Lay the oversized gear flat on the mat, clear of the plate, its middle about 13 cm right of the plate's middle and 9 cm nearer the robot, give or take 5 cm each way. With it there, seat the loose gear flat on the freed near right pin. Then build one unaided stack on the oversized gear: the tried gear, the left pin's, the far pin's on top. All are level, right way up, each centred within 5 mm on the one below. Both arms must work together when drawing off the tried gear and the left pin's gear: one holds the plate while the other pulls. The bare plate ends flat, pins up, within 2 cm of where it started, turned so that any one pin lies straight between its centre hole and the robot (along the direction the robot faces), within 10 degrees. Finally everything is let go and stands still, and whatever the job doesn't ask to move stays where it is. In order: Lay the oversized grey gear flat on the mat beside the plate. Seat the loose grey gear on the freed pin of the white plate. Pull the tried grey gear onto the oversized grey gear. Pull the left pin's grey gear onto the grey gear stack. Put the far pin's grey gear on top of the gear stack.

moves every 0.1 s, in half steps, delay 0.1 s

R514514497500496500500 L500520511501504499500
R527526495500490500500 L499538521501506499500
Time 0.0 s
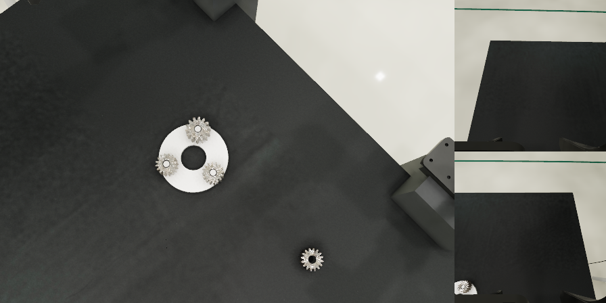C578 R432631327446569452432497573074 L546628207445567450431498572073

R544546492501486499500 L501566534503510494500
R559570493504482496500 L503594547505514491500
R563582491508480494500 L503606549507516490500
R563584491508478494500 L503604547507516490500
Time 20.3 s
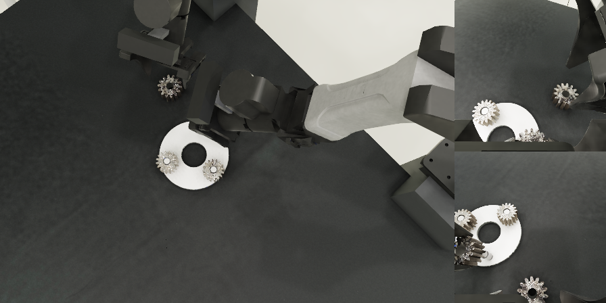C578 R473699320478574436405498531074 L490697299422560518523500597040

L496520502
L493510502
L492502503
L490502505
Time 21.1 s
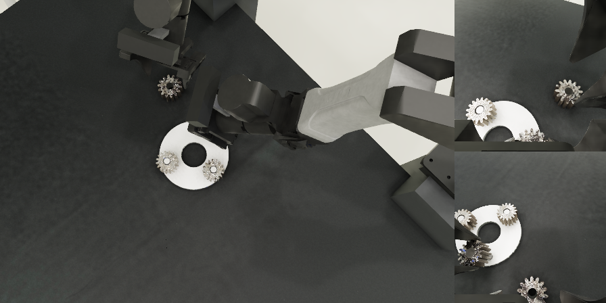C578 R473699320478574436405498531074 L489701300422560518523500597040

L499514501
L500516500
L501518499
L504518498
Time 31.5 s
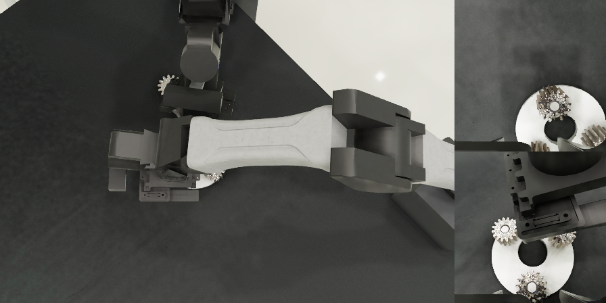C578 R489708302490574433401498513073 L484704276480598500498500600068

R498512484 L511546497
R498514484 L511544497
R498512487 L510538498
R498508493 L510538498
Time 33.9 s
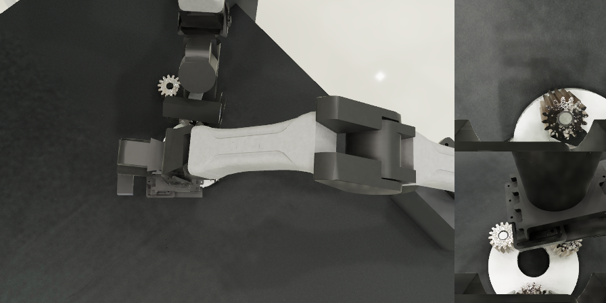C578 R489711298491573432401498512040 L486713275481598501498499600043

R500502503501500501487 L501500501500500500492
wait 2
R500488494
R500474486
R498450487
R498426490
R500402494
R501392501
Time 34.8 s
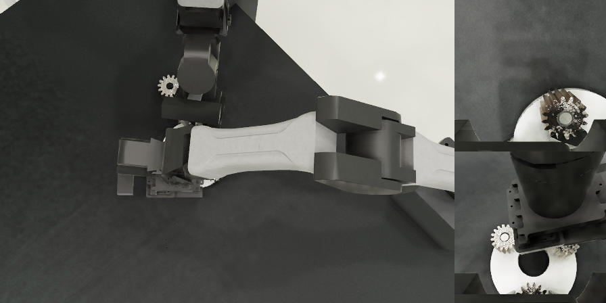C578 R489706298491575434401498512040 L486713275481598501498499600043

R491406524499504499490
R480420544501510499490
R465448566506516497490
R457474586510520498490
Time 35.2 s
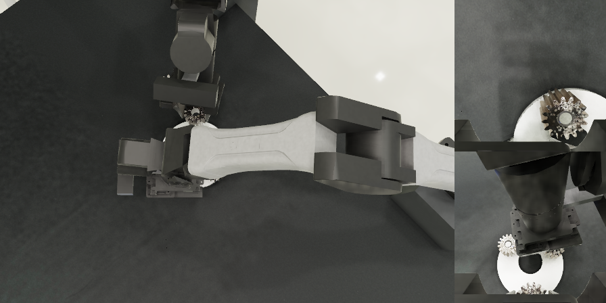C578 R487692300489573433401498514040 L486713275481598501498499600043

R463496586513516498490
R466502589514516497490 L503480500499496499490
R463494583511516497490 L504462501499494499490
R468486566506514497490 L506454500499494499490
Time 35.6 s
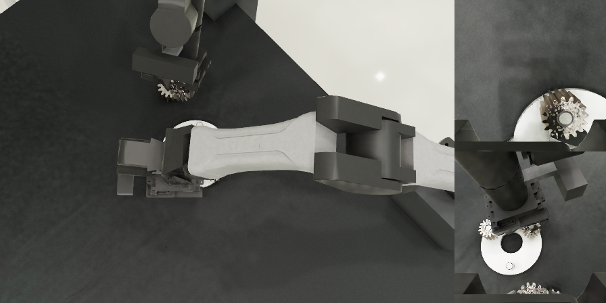C578 R480692313483578439403498524040 L486713275481598501498499600043

R473498557503512497490 L514434500499478499490
R480516553503508497490 L524412498499462499490
R488538544503504497490 L531412499500450500490
R495546526 L527414501497446503490
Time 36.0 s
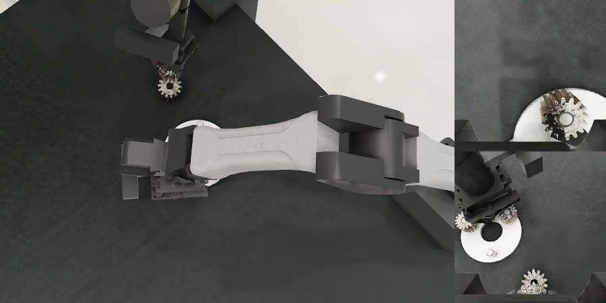C578 R475693323479581444405498532040 L489713275484599499488499599042

R500542497493498502490 L517414500496444507490
R497536480487498502490 L507414498495442511490
R494512472483498503490 L499416499493442513490
R492492468480498506490 L492416500493442516490
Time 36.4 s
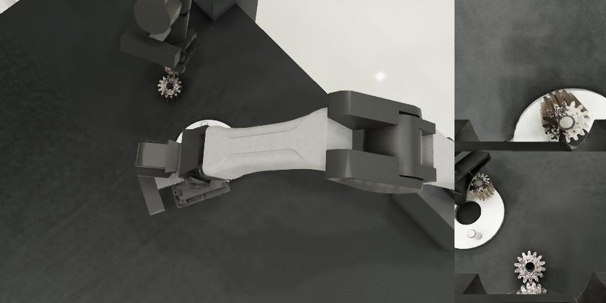C578 R475703328481585450405498532040 L497713276491599496463501593042

R492480468480500506490 L487418502492440517490
R494482475485500505490 L487418502492440517490
R495486485489500503490 L483420503491440519490
R497488489490500502490 L483422503491440519490
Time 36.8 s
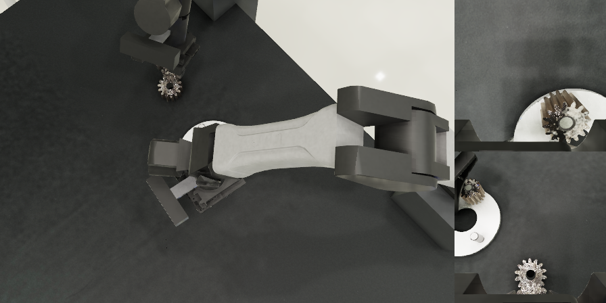C578 R474703326480582446405498532040 L502712277494599491440503580042

R498490490492500503490 L482422505491440519490
R500490492493500502490 L482424505491440519490
R498490493 L482424505491438519490
R497492492 L483424506492438517490
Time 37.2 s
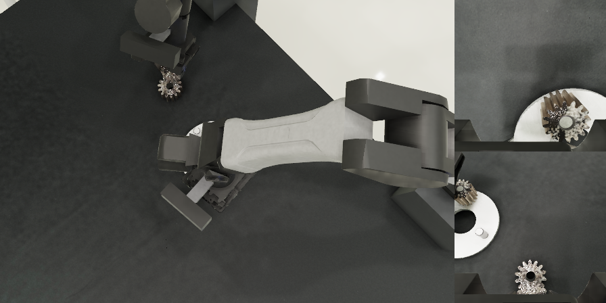C578 R474703325479581445405498532040 L505711279497599487421505561042

R500494494 L483424506492438517490
L482424508492440517490
L483424509492440514490
L485424510492440514490
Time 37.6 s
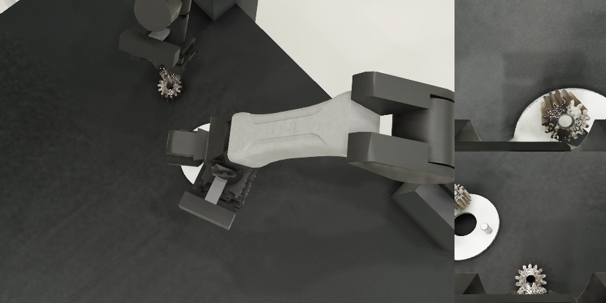C578 R474701324479579443405498532040 L507712281500599484407506537042

L485432513493440513490
L486440512493440513490
L483440506493456513490
L483444503495458511490
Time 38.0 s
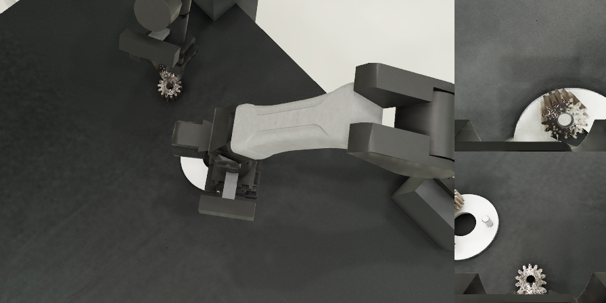C578 R474701324479579443405498532040 L508712284503598482401506511042

L484446502496462510490
L486450503495462509490
L486448500496470507490
L487452502496472507490
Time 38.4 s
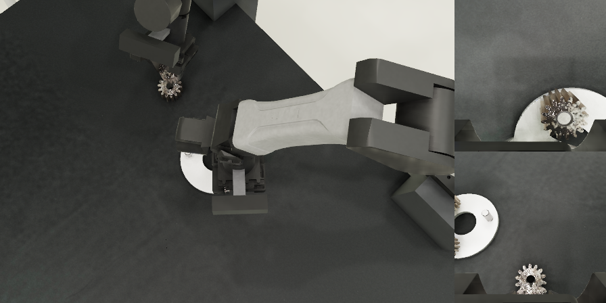C578 R474701324479579443405498532040 L508713286505598481400504494042

L487456505496474507490
L487462507496472507490
L487462505497480506490
L486460503497486506490
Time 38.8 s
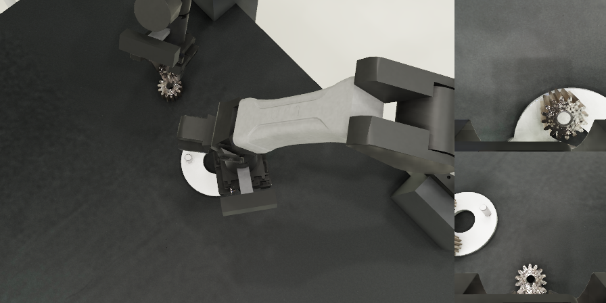C578 R474701324479579443405498532040 L509713286507598481402504482042

L487460502497492506490
L486460500497496506490
L486460500497496506490
L486460500499498504490
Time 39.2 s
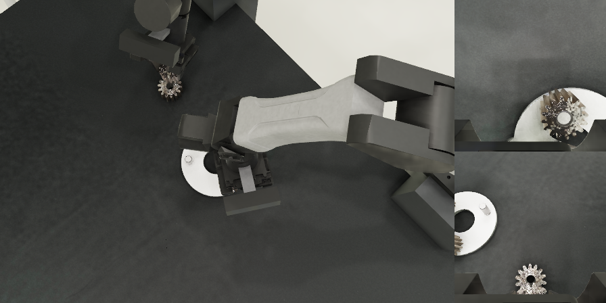C578 R474701324479579443405498532040 L509713286507598481402503479042

L486462500
L486462500
L484462502499500507490
L479466502500500508490
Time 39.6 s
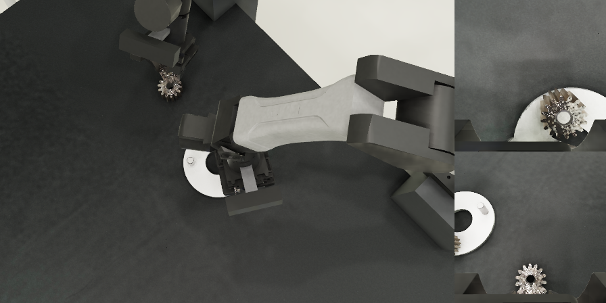C578 R474702324479579443405498532040 L510712286510597480403505478042

L472468504500500511490
L466474507503500514490
L465480508503500514490
L472488506502500513490
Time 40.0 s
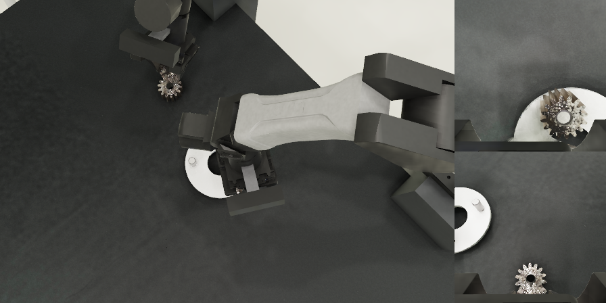C578 R474702324479579443405498532040 L510709286510597479403506478042

L482496505502500507490
L489504503
L492506503
L492506503
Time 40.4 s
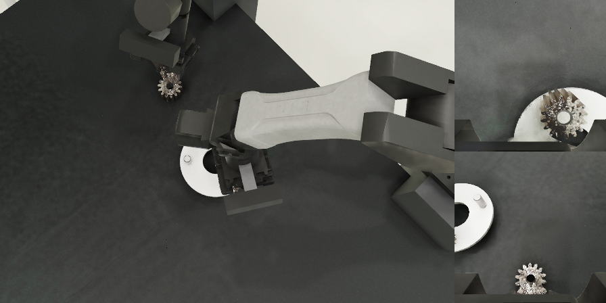C578 R474702324479579443405498532040 L508708286508598479403503478042

L493506504
L496506502
L499506501
L500506500
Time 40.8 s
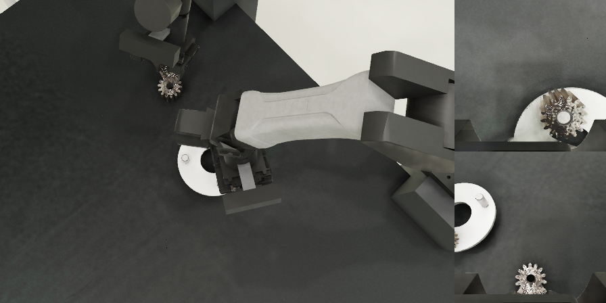C578 R474702324479579443405498532040 L507708286506598480403501478042

L503504500
L503506500
L506506500
L506506500
L506506500
L506506500
R495506490496500502490 L506512500
R494510483490500505490 L506516500
R494510478489500503490 L504518498
R492512476487500505490 L506522500
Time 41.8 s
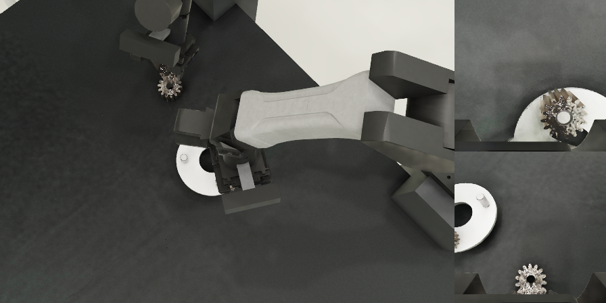C578 R474702324479579442405498532040 L507708286505598480403501478042

R489508471485500505490 L507526498
R491506466483500506490 L510530498
R491502469485500505490 L511530500
R492502473487500505490 L513536498
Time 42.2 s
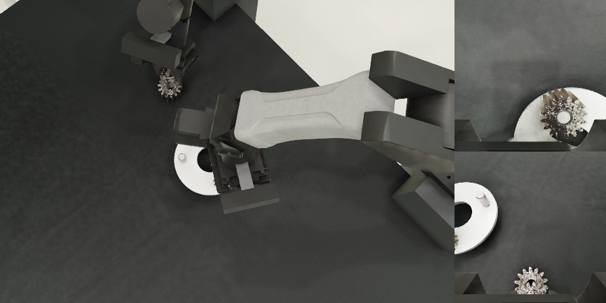C578 R474705323478577440405498532040 L506708286504598480403499478042

R492504476490500505490 L516542498500500494490
R494506483492500503490 L517540497500500494490
R495506487494500503490 L517536497500500494490
R495502487 L520532497500500492490
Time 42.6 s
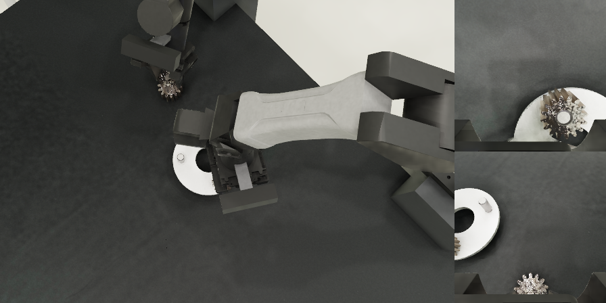C578 R473706321477575438405498532040 L505709287503598480403498478042

R497502489 L523532497500500492490
R497502492 L525532496498500490490
R497502492 L525532496498500490490
R498502493 L524530495498500490490
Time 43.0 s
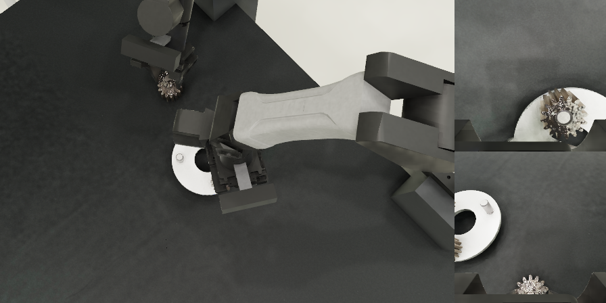C578 R473706320477574437405498532040 L505710287502598480403498478042

R498502496 L520522497500500492490
L514510497
L507502498
L506498500
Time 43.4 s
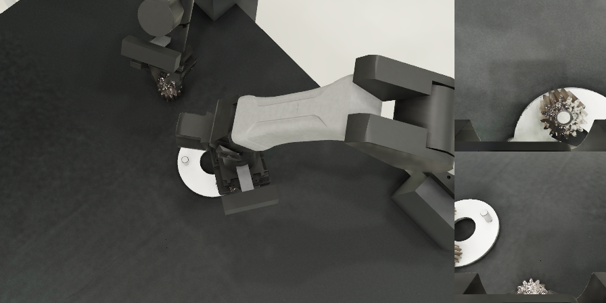C578 R473706319477573436405498532040 L507713286506598480403501478042

L506498500
L506498500
L506498500
L506498500
L506498500
L506498500
L506498500
L504498501
L504498501
R501502501501500499534 L504498501500502500527
R501502501501500499534 L504498501500502500527
R501502501501500499527 L504498498500500500520
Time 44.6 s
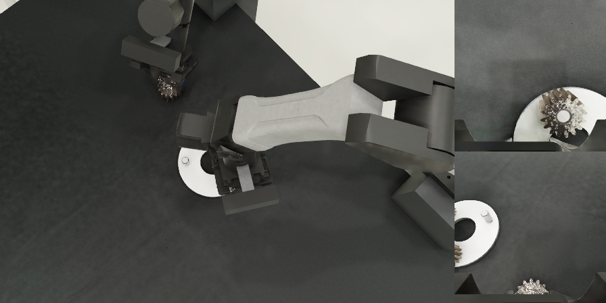C578 R473706319477573436405498532057 L507713286506598480403501478058

R499500501500500500506
hold
hold
hold
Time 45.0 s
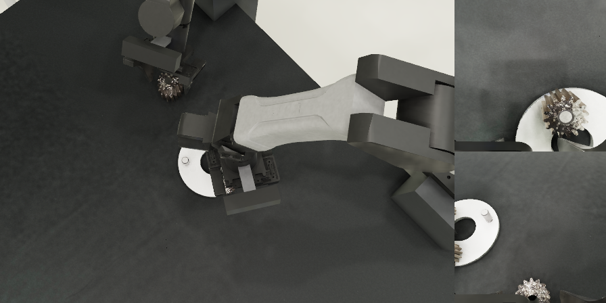C578 R473706319477573436405498532074 L507713286506598480403501478068

hold
L497480506
L496458510
L495430514
L496410518
L498426517
L499444504498514496500
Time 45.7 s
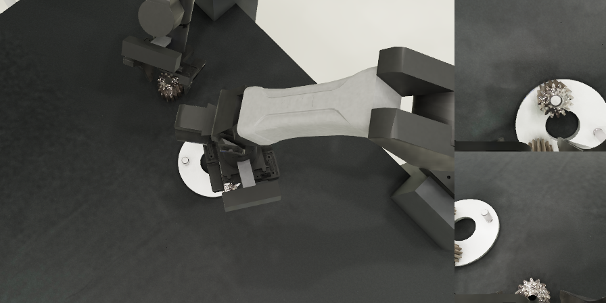C578 R473706319477573436405498532074 L506704288503598480402498478068

L505462491498526493500
L509478479498540490500
L506480470498552493500
L499478460498556496500
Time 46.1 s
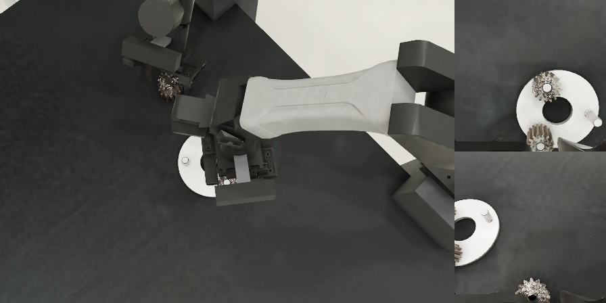C578 R473706319477573436405498532074 L506699288501598481400500490068

L497478453499560499500
L493484455499562499500
L490490458499562499500
L489498465499564499500
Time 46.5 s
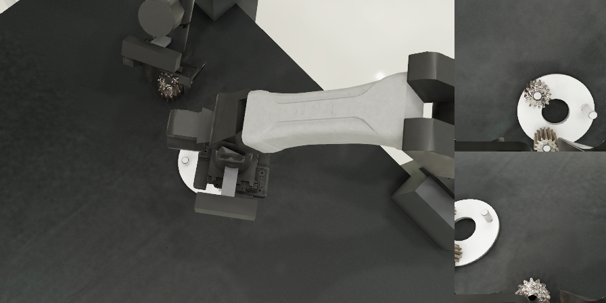C578 R473706319477573436405498532074 L506695283498598482402501517068

L488498469500564500500
L481498474499564501500
L477498475500564503500
L474498478500562503500
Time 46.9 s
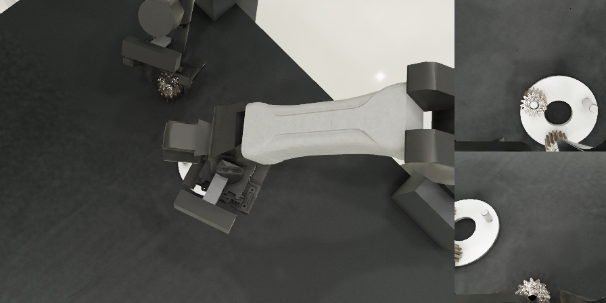C578 R473706319477573436405498532074 L506695279494598483411503545068

L468498478503562503500
R500484500 L464500477502562504500
R500468500 L463504478501562501500
R500452500 L468512481500562500500
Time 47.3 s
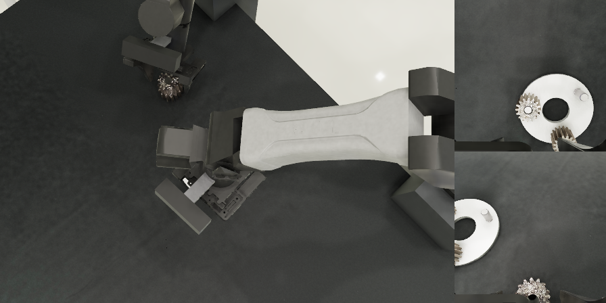C578 R473705320477573436405498532074 L504693276488598487428501569068

R500446497 L473518482500562497500
R506450500 L477530484500562494500
R511456500508500497500 L480536484500562492500
R525472496508494497500 L478536482500562492500
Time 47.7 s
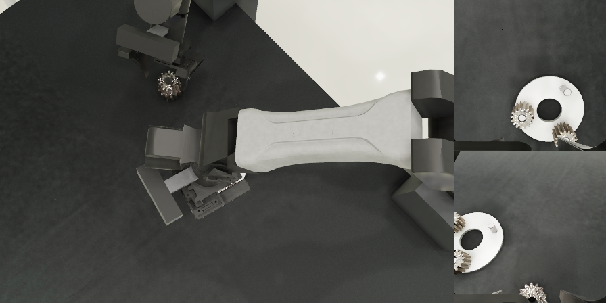C578 R473696318476570433405498532074 L499691275482598492451499587068

R539484490508488497500 L480534484500562492500
R545500490507488498500 L481534485500562492500
R543502483504490498500 L485536486498562490500
R540502475500490500500 L493538487497562489500
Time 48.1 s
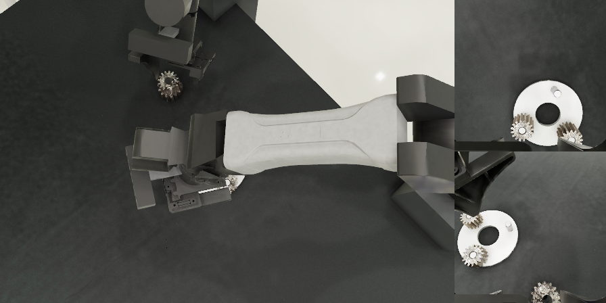C578 R479694316483572433403498523074 L494691274479598497479498598068

R537502469500492500500 L498540487497562486500
R537502466497492500500 L501542490497562486500
R537496458493492502500 L504542493497562486500
R536494454490492502500 L507544496498562484500
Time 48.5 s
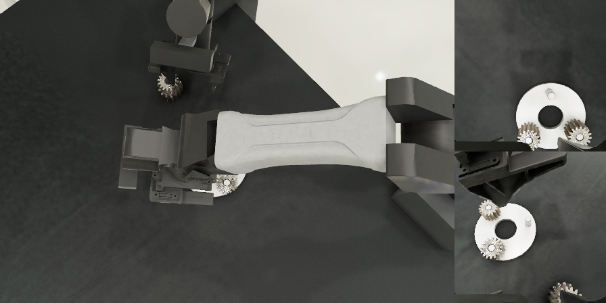C578 R487696315489575435401499515074 L491691273478598502508500600068

R537492450489490503500 L506544497498562484500
R535492448487490502500 L506544500498564484500
R538492448487490502500 L508544500497564486500
R535496445489490500500 L507558501497554486500
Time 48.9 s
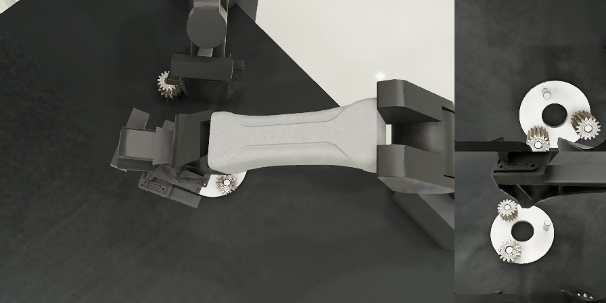C578 R494698311495574433400498506074 L489692273480598507536501593068

R534500444489490500500 L504572501498542484500
R528508441489494500500 L500590503498528484500
R525514441489496500500 L503602503498518484500
R517520442489500500500 L506598503498510487500
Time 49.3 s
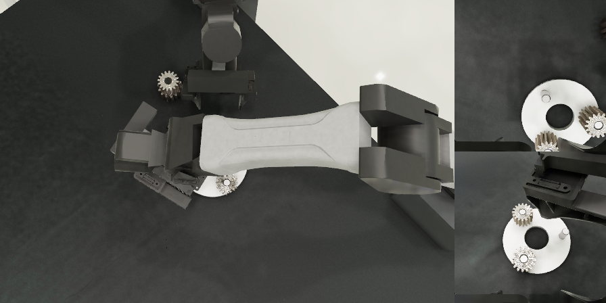C578 R500701306499574433400498499074 L488698272483598510552500586068

R510520440489502500500 L500588506500508492500
R504508449489504500500 L493564504500506497500
R502504452487504499500 L489558506
R502504455487504499500 L492556506
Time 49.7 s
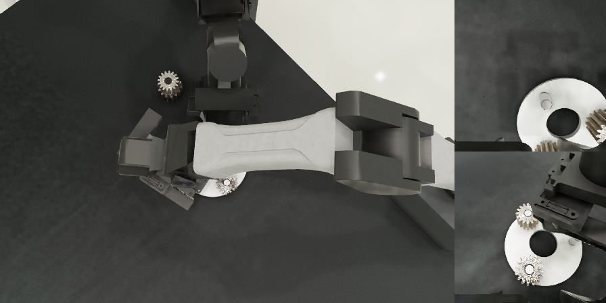C578 R501706302500574433400498498074 L489705272487599509554499584068

R502510458490504499500 L494562506
R500508465492504500500 L497562506500504494500
R499504466492504500500 L500554506500504494500
R499502466492504500500 L500546506500504494500
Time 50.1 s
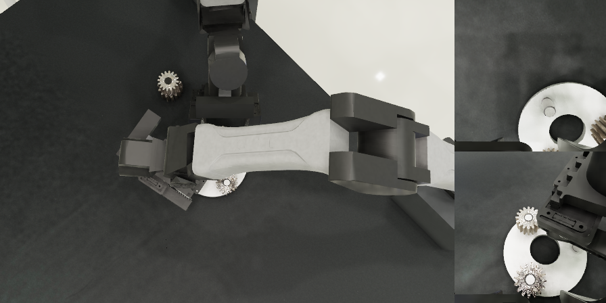C578 R502709299500573432400498498074 L488708272486599510554499584068

R498506468492504500500 L499540504
R499508469493504499500 L499538504
R498508470494504500500 L500538506
R498502473494504500500 L504536504500504494500
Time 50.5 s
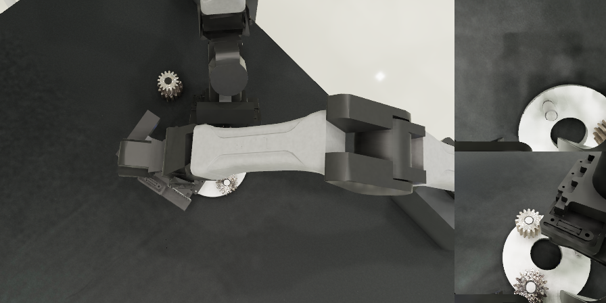C578 R502711297500573432400498498074 L487709272486599510554499584068

R498496476492504500500 L507526504
R498496479492504500500 L503512503
R497498483494504500500
R497500486
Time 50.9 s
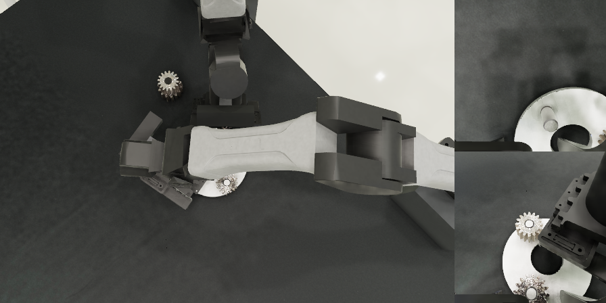C578 R502711295500572431400498498074 L488713273488599510555498583068

R495498487
R498498487
R498496490
R498498493
